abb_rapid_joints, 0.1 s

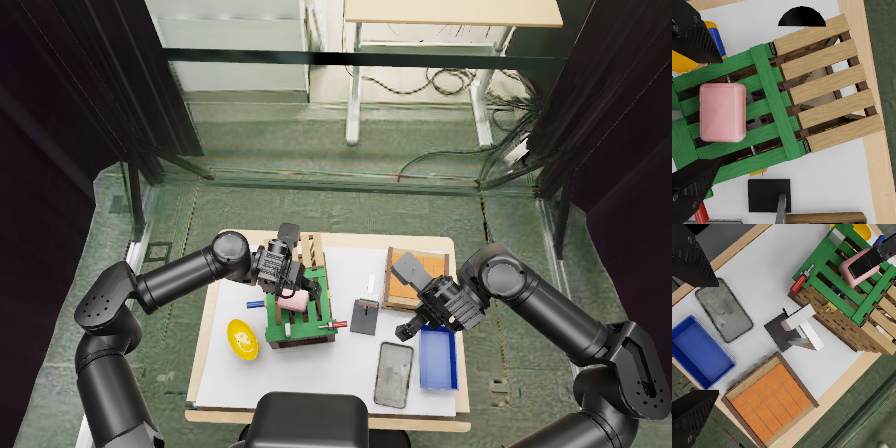R joints -81 -66 69 -118 -145 83 -54, 353 -215 308, 14 15 -98, 74 -68 0, 108. L joints -80 39 -89 -94 160 43 79, 427 89 200, 1 0 -100, -19 -98 0, 103. Camera 65 -44 1292, 47 2 -88, 4 -100 0
T_ROB_R: MoveAbsJ [-80.5,-65.9,68.7,-117.7,-144.6,83.4,-54.2], vmax, fine, tool0;
T_ROB_R: g_MoveTo 107.8;
T_ROB_L: MoveAbsJ [-80.4,39.0,-88.7,-94.4,159.8,42.8,79.4], vmax, fine, tool0;
T_ROB_L: g_MoveTo 103.3;

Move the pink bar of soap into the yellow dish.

T_ROB_L: MoveAbsJ [-82.0,38.5,-93.8,-93.6,157.1,42.0,74.1], vmax, fine, tool0;
T_ROB_L: g_MoveTo 102.5;
